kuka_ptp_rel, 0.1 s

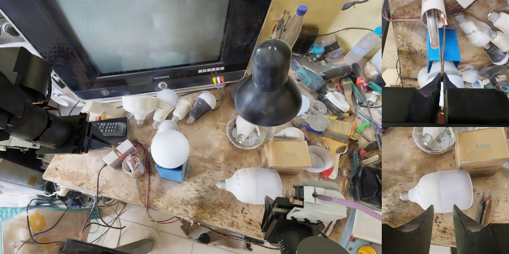R joints 34 36 37 -33 26 16, 227 -157 181, 88 7 -48, 7 -100 -1, 25. L joints 15 84 88 -87 9 -86, 264 236 216, 15 -12 -98, 97 20 12, 2. Camera 145 10 628, 44 9 -89, 20 -98 0

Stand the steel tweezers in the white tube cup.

R: PTP_REL {A1 -0.08, A2 -0.02, A3 -0.02, A4 -0.13, A5 -0.33, A6 -0.04}
R: GRIP(25.1)
L: PTP_REL {A1 0.02, A2 -0.08, A3 -0.19, A4 0.06, A5 0.07, A6 0.06}
L: GRIP(0.0)
